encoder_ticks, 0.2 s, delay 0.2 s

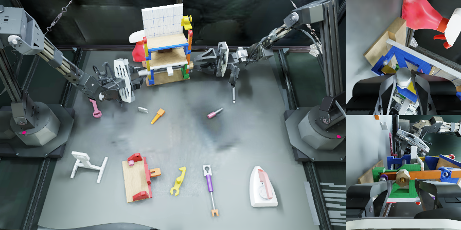R joints -60 38 26 -74 -81 -65, 267 -67 85, -23 97 -2, 0 3 100, 35. L joints 15 13 58 133 54 83, 220 128 84, 76 -54 -35, 49 12 87, 19. Camera -428 0 810, 54 2 -84, 2 -100 -1
1368,2479,2343,1200,1126,1308,35,2221,2190,2703,3556,2660,2995,19

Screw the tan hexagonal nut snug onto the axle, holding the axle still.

1391,2481,2337,1221,1135,1318,35,2220,2190,2703,3556,2661,2995,0
